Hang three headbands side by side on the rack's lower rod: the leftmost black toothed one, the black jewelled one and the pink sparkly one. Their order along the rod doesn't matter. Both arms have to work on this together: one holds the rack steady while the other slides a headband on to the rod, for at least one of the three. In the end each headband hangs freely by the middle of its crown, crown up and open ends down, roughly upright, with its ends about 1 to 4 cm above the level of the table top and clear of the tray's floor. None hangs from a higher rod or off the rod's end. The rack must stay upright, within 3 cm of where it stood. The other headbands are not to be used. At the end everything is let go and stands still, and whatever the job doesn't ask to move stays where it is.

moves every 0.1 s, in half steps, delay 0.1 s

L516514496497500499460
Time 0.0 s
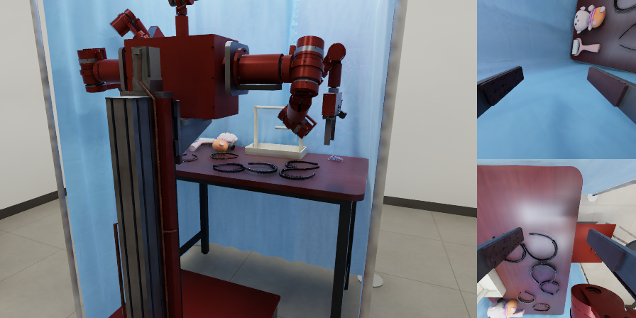C514 R583559532499600501459500409094e544534535 L412488646529561573479579442094e425498595

L531526491496500500460
L558550484491502499460
L578566478488504498470e523572467
L588576472486504497481e517582463
L588580472486504497493
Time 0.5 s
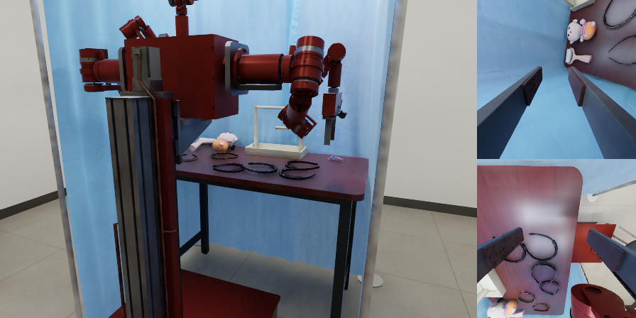C514 R583559532499600501459500409094e544534535 L430503641532568566482573434032e429512588

L592580472486504497500
L590580471484504498500e487580479
L589580469485504500500e484574478
L587582470484504498500
L589582469483506496500
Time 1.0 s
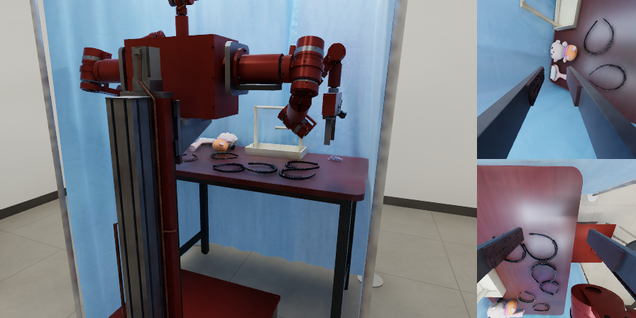C514 R583559532499600501459500409094e544534535 L451522635535575556483564425031e429529581

L590580466483506496500e485552476
L587580465481504497500
L586580466481504497500
L588580463481506497500e486536482
L588580461481506495500
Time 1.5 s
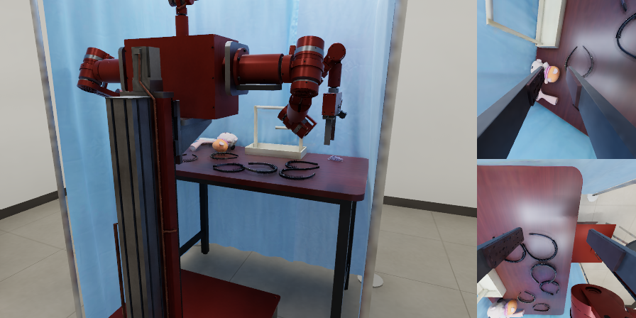C514 R583559532499600501459500409094e544534535 L475542625540582541482551416031e427540574

L585580460478504494500
L586580457476504495500e490518491
L585578453476506495500
L580578453474506494500
L580578449471506493500e496506500
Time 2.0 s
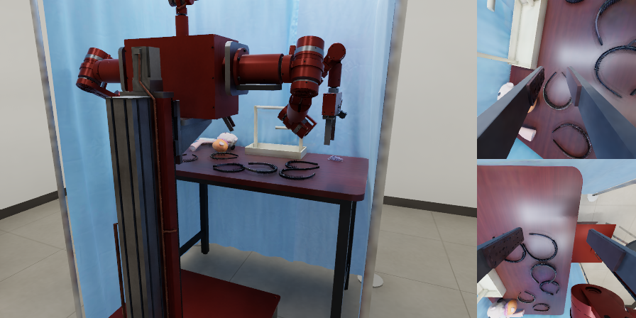C514 R583559532499600501459500409094e544534535 L496563615545586521482533407031e425545571

L580576447469506494500
L573572441466506492500
L569568436463506490500
L548550449468504492500
L529532462476504495500
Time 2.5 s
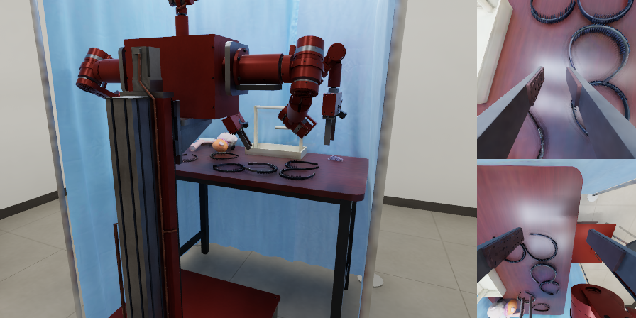C514 R583559532499600501459500409094e544534535 L514582601552585492478504403031e425545571

L515514479488502497500e493500514
L503504492e491504510
hold
hold
hold
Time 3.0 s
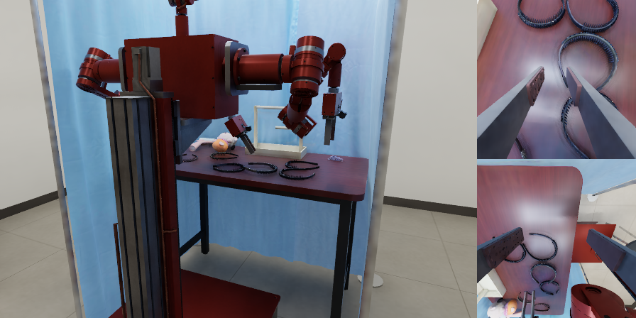C514 R583559532499600501459500409094e544534535 L516583598553584487477499403031e425545571

L511520491500498500500
L522538484500494500500
L530556479500492500500
L536566478500492500500e495512493
L529552486
L519532494
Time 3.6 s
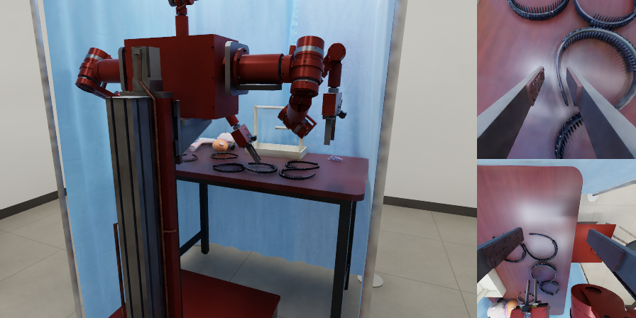C514 R583559532499600501459500409094e544534535 L523597593553584490483499401031e425547569

L511514500
L502504499
hold
hold
hold
R507508517503494497460 L500502500500500500469
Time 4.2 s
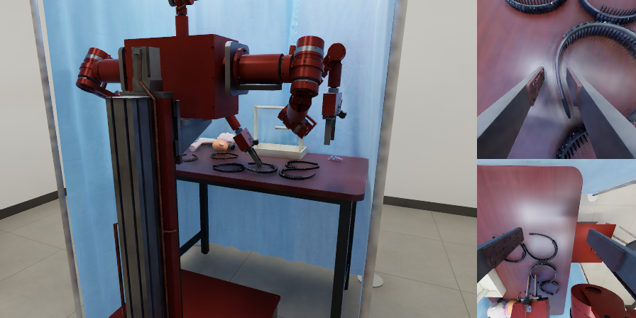C514 R583559532499600501459500409094e544535534 L525598594554584491483500401031e425546570

R514514533507490495460 L500500500500500500469
R522528567511480491460 L500500500500500500484
R531538595516470487469e492530482
R528538612520462485481e493536477 L502480499e493496520
R525536615523460482493 L504460498e496488526
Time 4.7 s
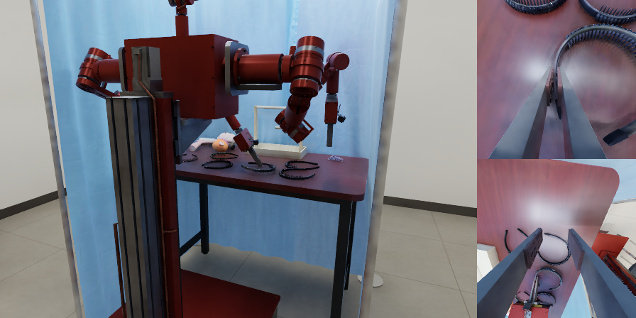C514 R590566552508599514479515403033e541540531 L525597593554584490483499401005e423547570

R512528621526456478500 L500442522496492484496
R500520624527452478500e488536472 L496434541488484472496
R480504617529448477500e496542469 L490460554479478461496
R467494607529446477500 L490482563475476452496
R446474594529448477500 L488486570475472450496e434556489
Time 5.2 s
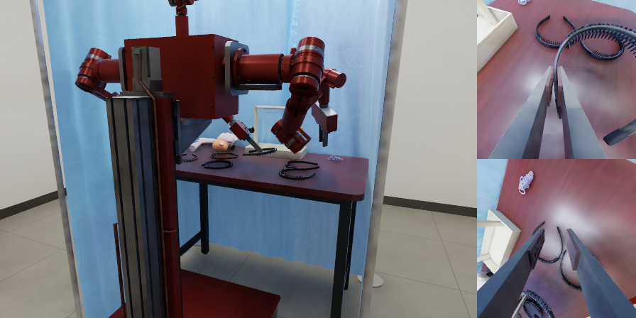C514 R588569583515588544529539413031e536548525 L524584604576564490496490401005e416553572

R429460584531448476500e488532471 L495474570475472450496e448542485
R414448569529450477500e496532471 L499462570475472450496
R410442553526454478500 L501456569475472450496
R402432541524458479500 L507444569475472450496
R398428532523462482500e498510490 L512434569475472450496
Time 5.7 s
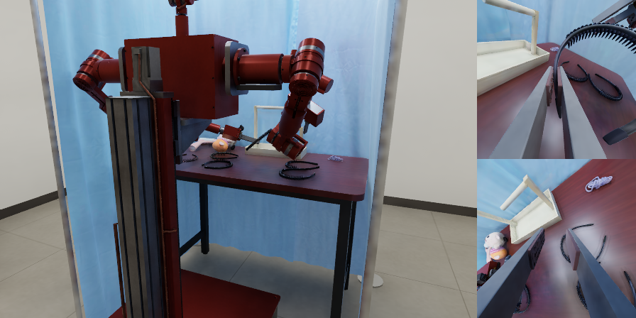C514 R562552602504570572573546450030e532553520 L525571625599516506511464407005e410560567

R398426521522464484500e511508495 L515424567475474450496
R401428513519466483500 L516422565475476452496
R402428509517470484500 L514436548481482465496
R403428506516472487500e506488515 L511452532488488477496
R427444502511480491500e523492514 L507478517495494489496
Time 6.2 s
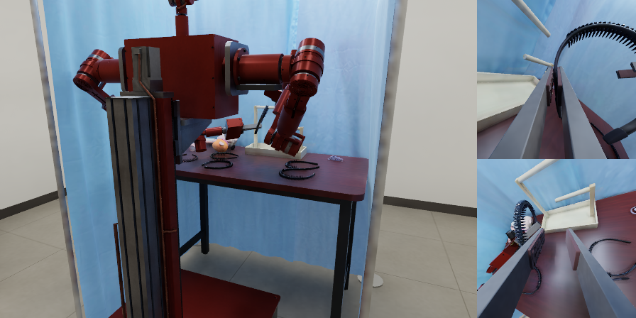C514 R538535605491558581588542479030e530552521 L528556637597487521511446416005e415557565

R452462499508486492500 L502494506
R476480499505494496500 Le492506506
R494494500e510500502 Le491506504
Re512502502
hold
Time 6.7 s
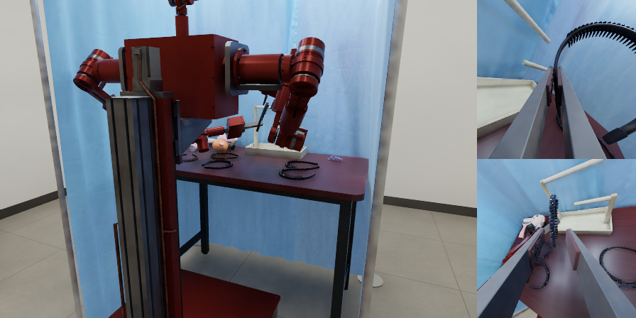C514 R532530605489556582591539485030e533551523 L528555638596486522511445417005e416556566

hold
hold
hold
hold
hold
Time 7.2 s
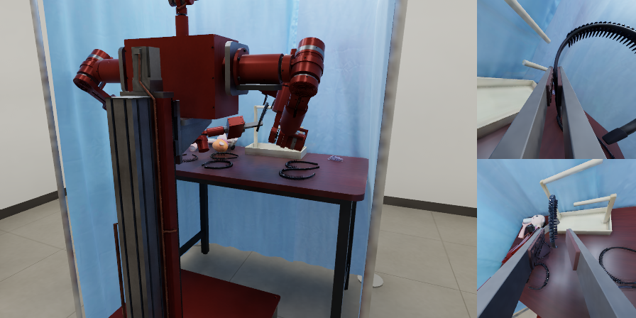C514 R532530605489556582591539485030e534551523 L529555637597486522511446417005e416556566

hold
R497506508499500498500
R493514518498500494500
R489522531496500491500e530506500
R487528540498500490500e542506502
R495524535500500494500
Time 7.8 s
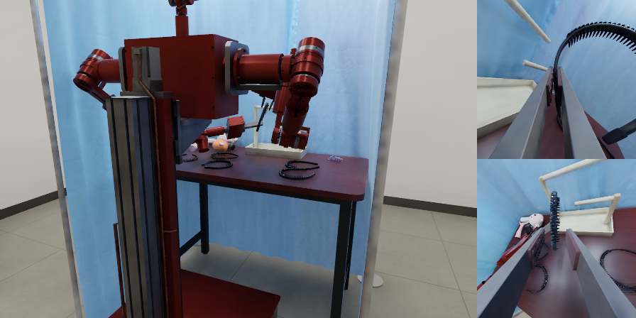C514 R530534611492558581593534485030e537552523 L529555637597486522511446417005e416556566

R499518524
R500510511e522502500
R499504503e522500501
hold
hold
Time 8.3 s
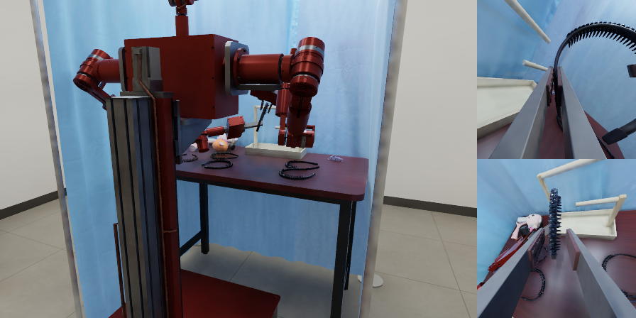C514 R530537614493558581593534485030e541553522 L529555637597486522511446417005e416556566

hold
R500500500500500500470
R500500500500500500470
R500500500500500500485
R500500500500500500485
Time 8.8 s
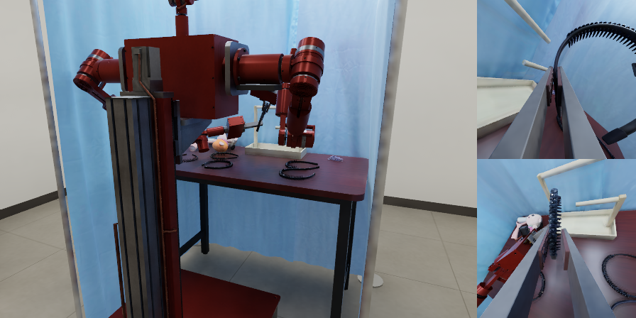C514 R530537614493558581593534485016e541553522 L528555637597486522511445417005e416556566

R500500500500500500485
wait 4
L500500500500500500532
L500500500500500500532
L500500500500500500520
hold
hold
hold
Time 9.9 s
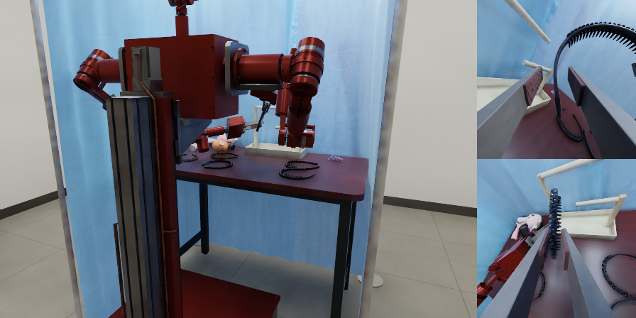C514 R530537614493558581593534485016e542553523 L528555637597486522511445417036e414557566

hold
L484492498
L468488496
Re528498504 L442494492507508510500
Re536496504 L421500488515516520500
L445526488524526531500
L479552487530536540500
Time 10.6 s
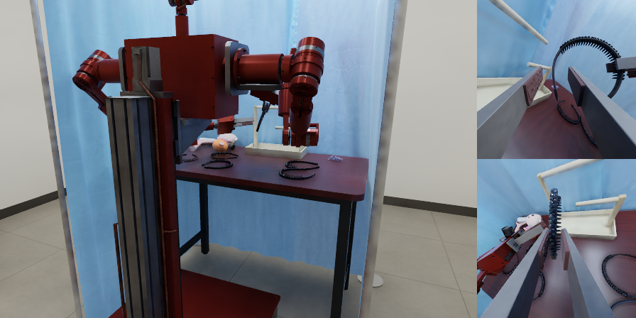C514 R530537614493558581593533485016e545552524 L515555635599497510508455411036e406560570

R495486504502504495490 L485548489533540542500
R492472508503508488490e517474525 L480544489533538542500
R491478534508514477490e507472527 L477542486533538542500
R493494560510522467490 L473542481533538542500
R502530571508522468490 L465536480533538542500
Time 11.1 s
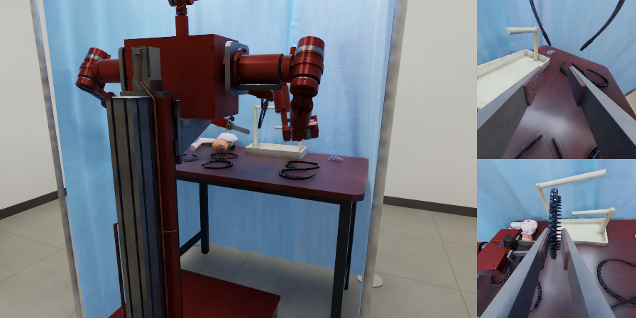C514 R529534621511554584595519475016e544549526 L510568630590538480485482403036e402548591

R510558576507516475490 L460534478533538542500
R517576571505514481490 L455530476532538541500
R518580568504512483490 L452530473530538541500
R517580567505510485490 L446528469531538543500
R521580565503508488490 L440524467533540542500
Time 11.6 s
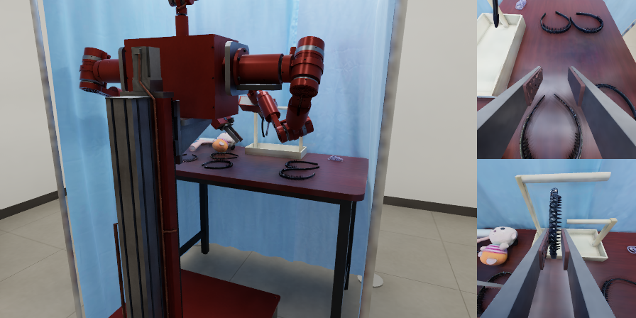C514 R532551640531545584593503464016e541548527 L497577623558576470456498410036e406534600

R525564565502506490490 L437520464532538541500
R531544567502506495490 L434518463530536540500
R525520555 L447514472523528529500
R520502537 L464508481516518522500
R515496520 L481506491507508512500
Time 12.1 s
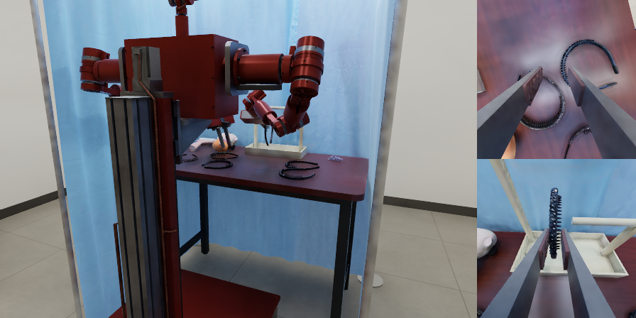C514 R536561654536543583592499461016e539544530 L483582615524595478432500426036e410530600

R511498506 L495502498
R509502501
R509502501
R510500502
R510500502
R506500500
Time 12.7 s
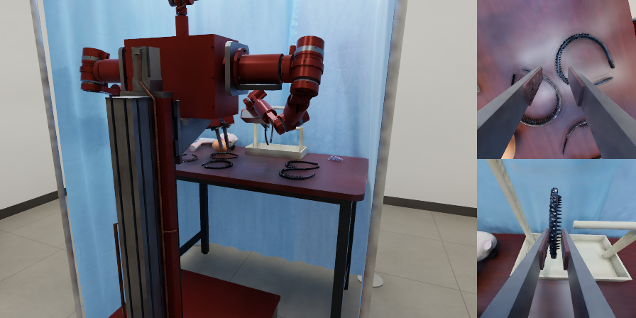C514 R537561655536543583592500461016e539542531 L483582614522595478431499427036e411530600

R504500500
hold
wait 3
R518504490 L507520491500504500500
R537508480 L512542482499506498500
R565516468 L518564475499506498500
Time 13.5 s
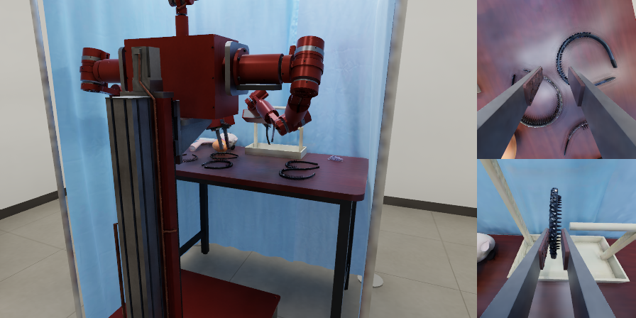C514 R542562652535542583592500461016e545546528 L484587612522595478429500429036e411532598

R581520459 L519576473500506500500
R592522455 L515560479
R591520453 L508540488
R584522458499500498490 L505518496
R575524462e536534452 L501506497
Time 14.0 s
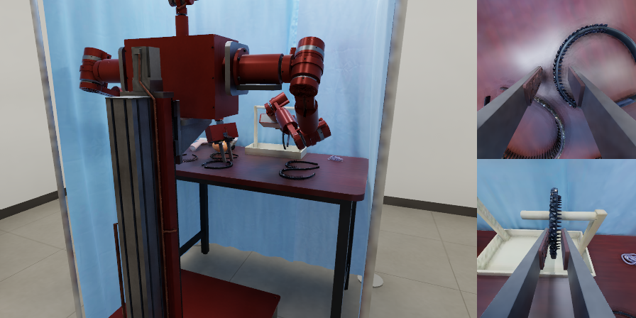C514 R562567642536543583592499461016e556555519 L487598609521595478428500431036e412536594

R545526477e514526466
R519530490
R504516498
R500504500
hold
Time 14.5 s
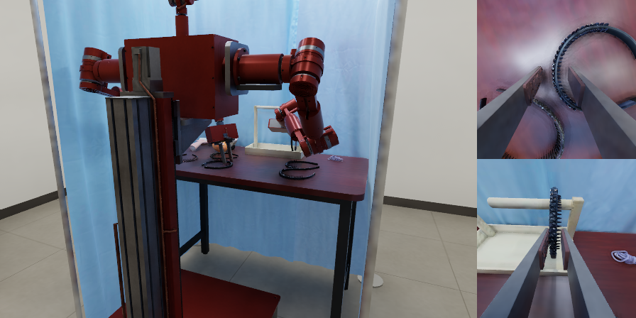C514 R568570639535542584592499461016e560559514 L487598609521595478428500431036e412537594

hold
R500502500500500500514 L500500500502500499464
R502502499500500500514 L500500500500500500464
R500502500500500500509 L500500500500500500480
L500498500500500500490
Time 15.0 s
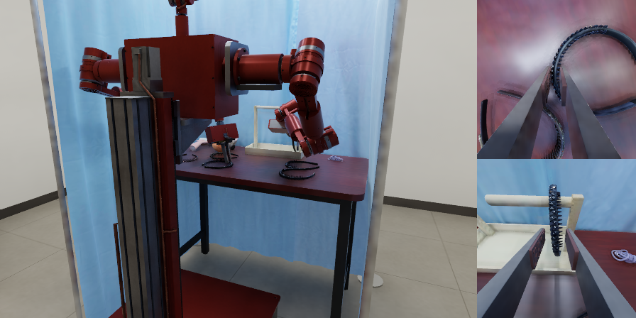C514 R568571639536542583592499461029e560559513 L487598608522595478428500431011e413537594

L498500501500500500490
L501500502500500500490
R494492485
R488486471
R471472447502498504500 L500478500
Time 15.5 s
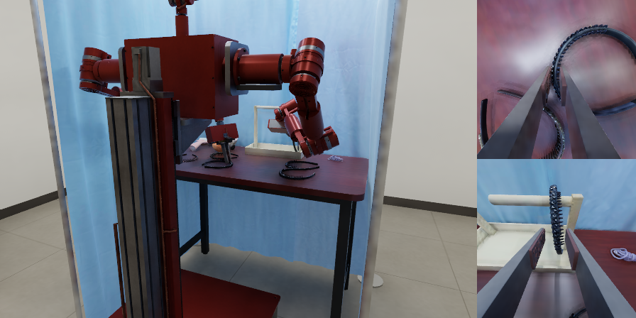C514 R566568634535542584592500462029e560561510 L487598608521595478428500431011e413535595

R457460429501496508500 L500454500
R434460432504488524500 L521424509502504495490
R415460443507482538500 L543402514505508487490
R411456444511478545500 L568398521509512479490
R411454444510476550500 L584406525511516474490
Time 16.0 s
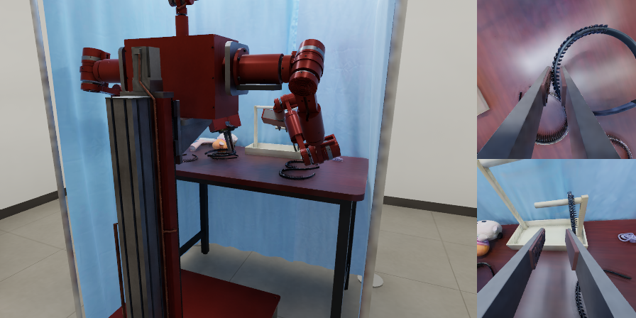C514 R548558620513544589593525474029e559566502 L495579611528594480425509435011e416527597

R420452438511474552500e489524455 L585404523512518471490
R424450432511474552500e487524449 L580398520510518472490
R432448427509474553500 L573392515510518472490
R440444423509474553500 L567386511512518471490
R452444423510476550500 L558384504512518471490
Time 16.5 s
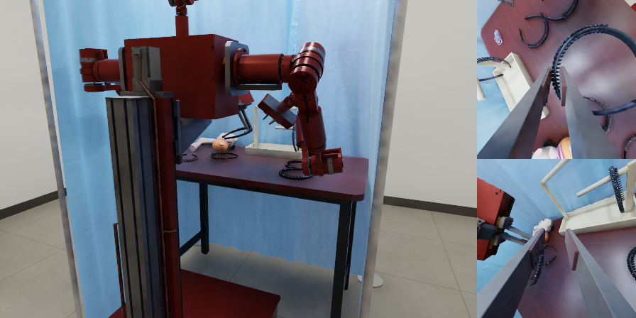C514 R527543599468530590570571501029e557572489 L516549616551584483420538453011e423509597

R461448423511478545500 L550386501510518472490
R476462443507484532500e482514453 L534412499509514479490
R486474462504490520500e481508471 L521438498505508487490
R492486482502496510500 L510470498502504495490
R500498494 L504490498
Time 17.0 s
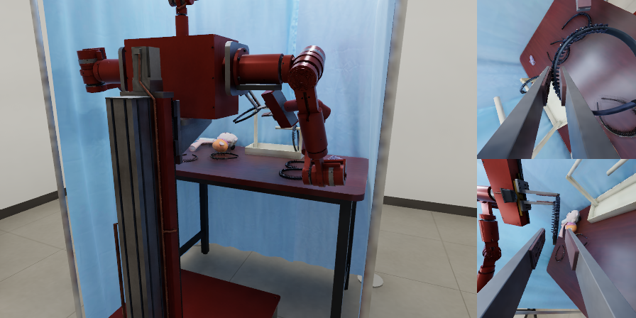C514 R522536588454517587553584512029e556575480 L523532616560578482423551462011e425501598

hold
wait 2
R493500514500502504500
R487500525499502507500
R477504538499502507500
R471504549499502507500
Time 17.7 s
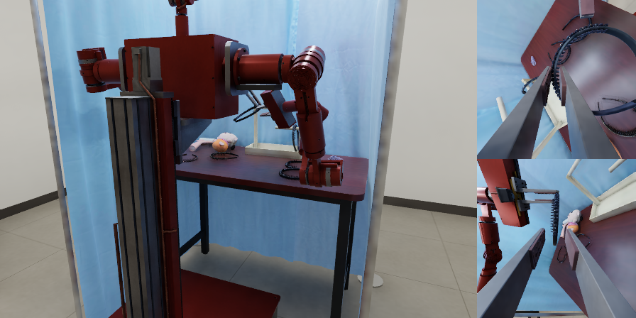C514 R520536593455516588550586510029e553575482 L523533616560578482422551462011e425500597

R476504541
R484504529
R493502514
R498500505e488500503
Re489500500
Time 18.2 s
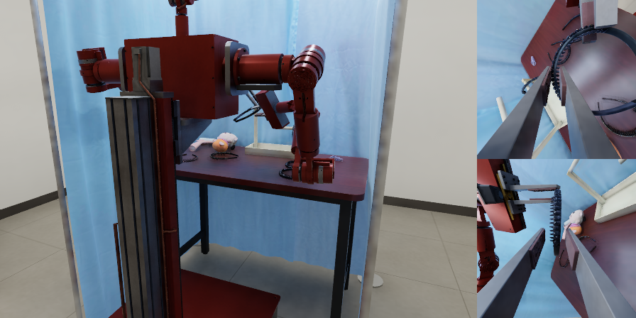C514 R516536599455515588548587510029e549574486 L523533616560578482422551462011e425500597

hold
hold
hold
R500502500500500500471
R502504499500500500471
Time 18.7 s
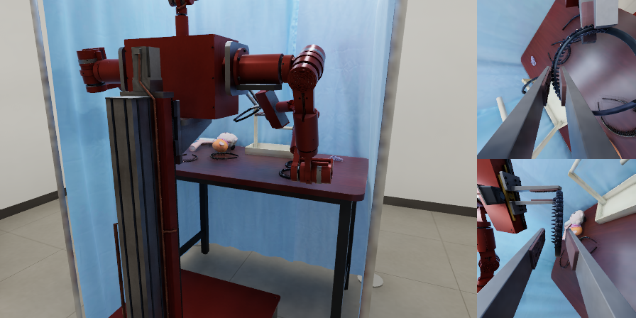C514 R516537599455515588548587510015e548574486 L523533616560578482422551462011e425500597

R502502499500500500485
R500500500500500500486
R500500500500500500486
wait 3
L500500500500500500526
L500500500500500500526
L500500500500500500516
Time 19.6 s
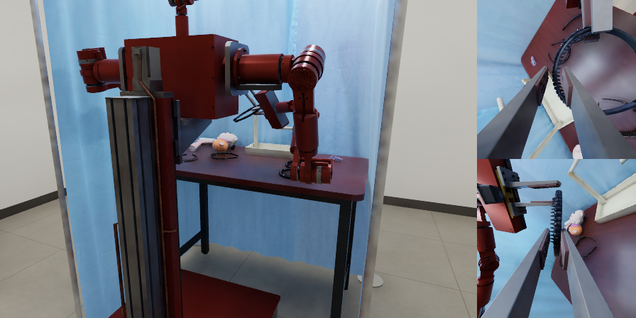C514 R516537599454515588548587510015e548574486 L523532616560578482422551462036e425500598

hold
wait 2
L486484504
L473466509
L435472501502518504500
L400482490506534508500
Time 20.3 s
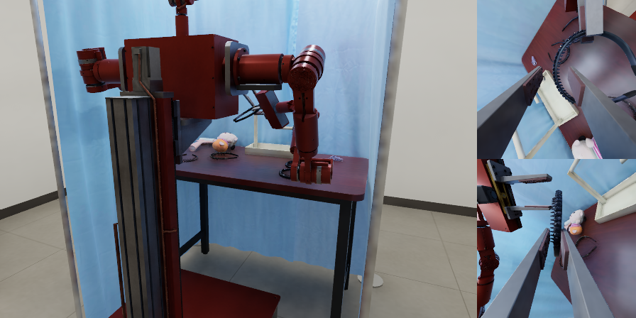C514 R516537599454515588548587510015e548574487 L516528615558579479420550467036e422499600

R505502507499504492490 L387512480506548515500
R510504513497508484490 L386540472508558518500
R520508531495516467490 L390552475509560520500
R527514543490520456490 L394554480509560520500
R529518557490522450490 L399560486507560521500
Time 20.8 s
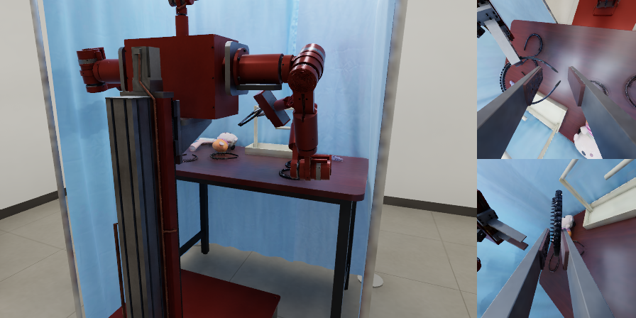C514 R521540605469529591567575499015e547571494 L487537609529588463409537518036e417500604

R531524567490524446490 L402562489507560521500
R530534576490524446490 L405566497509560520500
R529540583490524446490 L411570501509560520500
R525546591490524446490 L419576508509560520500
R523550597490524446490 L422578511509560520500
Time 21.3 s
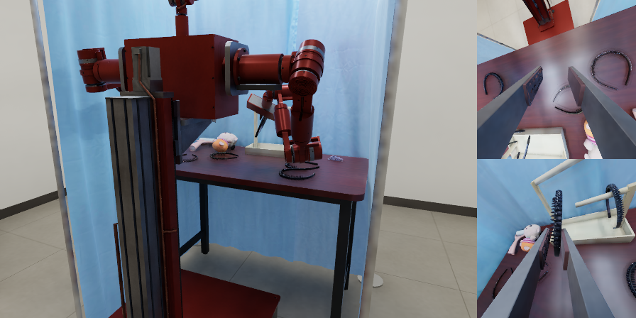C514 R530553629513544589592527473015e543561513 L460557610486593466433516572036e417507604

R518546590491520454490 L427582518509560520500
R515540583494516461490e484444561 L431584522507562521500
R517530577495512472490e494442557 L437586526509560520500
R523520575495508478490 L443588530508556518500
R519506559500504489490 L461568525505542513500e496554484
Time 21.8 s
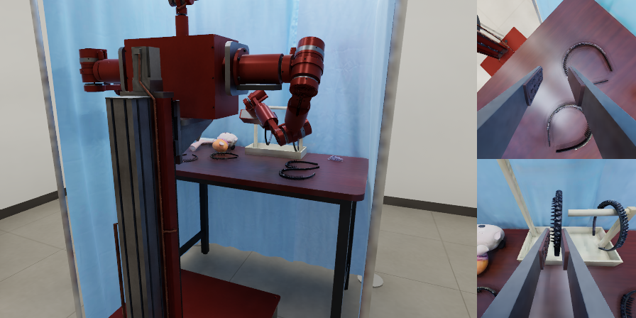C514 R535562648535543583592501460015e539550525 L445577616458590487476503597036e416516602

R514498544 L475548517504530509500e499544483
R507498523 L488524507502514506500
R501496508 L496508502
hold
hold
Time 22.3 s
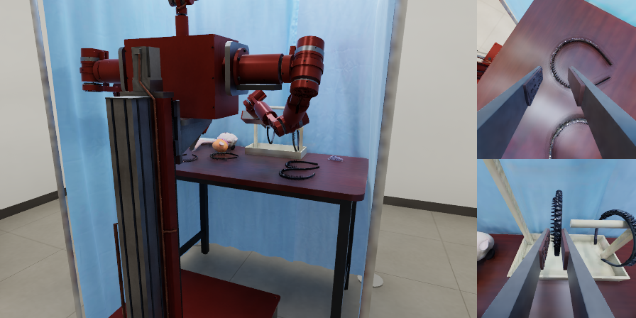C514 R537562654537541583592499460015e539545529 L442583618453588494488500599036e415524600

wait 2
R518504490 L490518496
R537510480 L481538491
R565518464 L470558486
R581522455498500501490 L463568485
R584528456 L470554491
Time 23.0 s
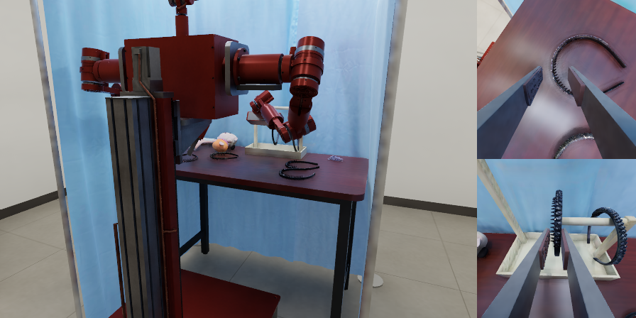C514 R548564648536542584592499461015e546551525 L437594616453588495488500599036e411530600

R573526463 L479536496e487534486
R546528476 L491516499e498522486
R521530489 L497506497
R506516498
R500504500
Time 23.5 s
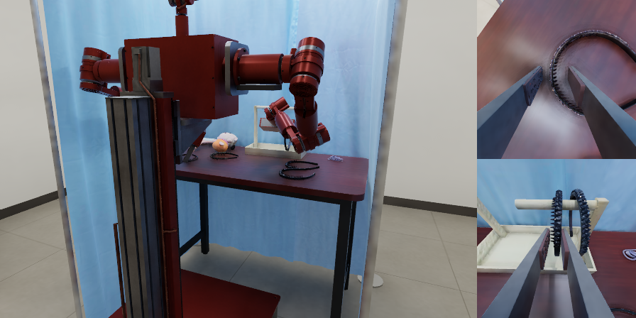C514 R558569643536541584592500461015e554557518 L434598616454588495488500599036e407537598

hold
hold
R499502498497498499515 L500502500501500502464
R500500500497498499515 L500504500501500502464
R495496489500500500509 L500504500500500500480
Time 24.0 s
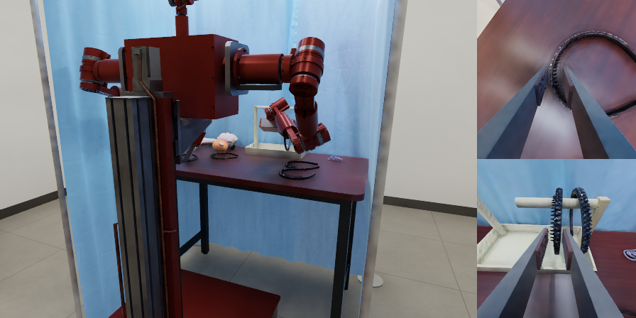C514 R558570642535543583592499461029e554558517 L434598615453588495488500599010e408536598

R491488478 L500502500500500500491
R480478458501498502500 L500478500500500500491
R470468445500498504500 L499454498500500500491
R450462454501492517500 L521428487498486496491
R432456468504484529500 L540412477497472493491
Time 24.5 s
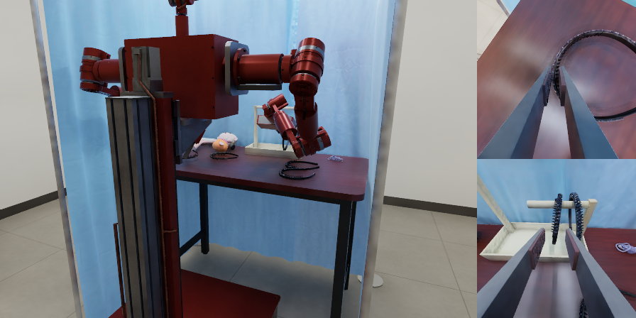C514 R551564632531544584593505463029e554561513 L435590614454588492484500599010e410533599

R429456480506480539500 L570422464493456490491
R431460486505478543500 L591438457493444488491
R434460478506478545500 L598442459492440486491
R438460467506478545500 L596440464492440486491
R443460452505476543500 L595438473492440486491
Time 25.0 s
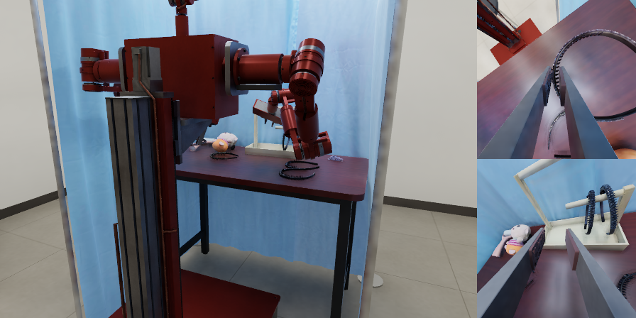C514 R533552626496544590588543482029e554564509 L457572604475591467438510578010e420519598

R447460442505476543500 L597436477492440486491
R453460431507478543500 L595434484494440485491
R455460424507480543500 L595432488494440485491
R461464417506480539500e486530441 L594430495492440486491
R468466414505480537500e482528438 L593430500492440486491
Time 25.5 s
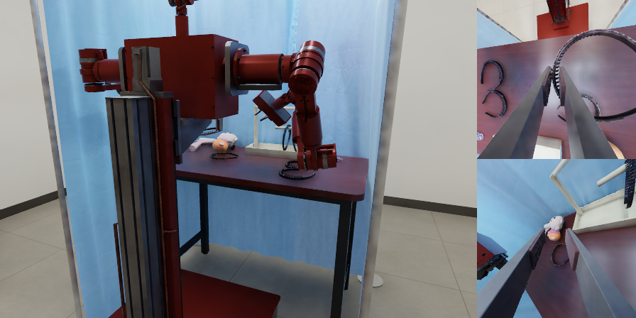C514 R520541605460529587563577503029e554570495 L485553601513589456407526525010e424508597

R472468412504482535500 L592428507492440486491
R475470411505484533500 L592426511493440483491
R479472415505486528500 L588426519494442485491
R484476422504486524500 L585426523494444485491
R489484442503490516500 L563446517496458491491
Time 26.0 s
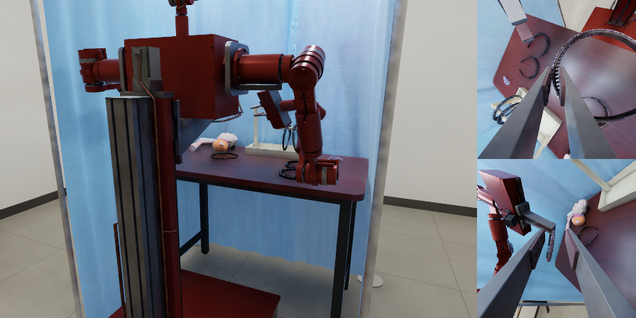C514 R514534585444514582541591512029e551575482 L506536605544583466410537475010e424504597

R494488461502494510500e482506468 L542462513497474493491
R496494480502496506500e486504487 L520482507498488496491
R497496493 L505496502
hold
hold
